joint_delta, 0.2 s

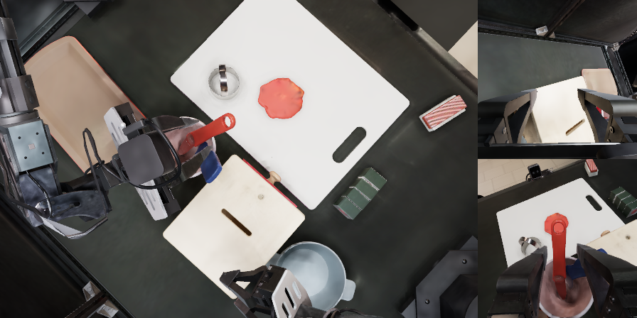R joints -38 25 -5 52 96 -112, 115 -57 179, -83 24 -51, 34 93 -12, 35. L joints 34 -13 49 -38 -4 -9, 238 131 156, 50 -66 -56, -29 -73 61, 53. Camera 131 37 741, -6 -6 -100, -69 72 0

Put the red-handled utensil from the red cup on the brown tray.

R563457556425393524499 L456414553497590415500
